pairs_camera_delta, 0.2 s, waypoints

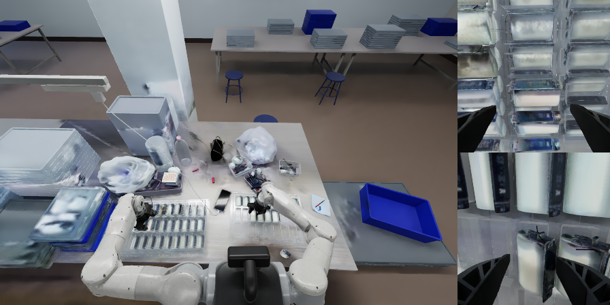R 166 403 1179, -25 69 67, 97 19 17, 50. L -478 406 1067, 0 64 76, 0 76 -64, 80. Camera 1202, 0 -64 -76

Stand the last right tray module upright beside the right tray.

R: position x=-8 y=-5 z=-7 rotation rx=+0.0 ry=-0.6 rz=+0.1 grip=-1 | L: position x=+0 y=+0 z=+0 rotation rx=+0.3 ry=+0.0 rz=-0.4
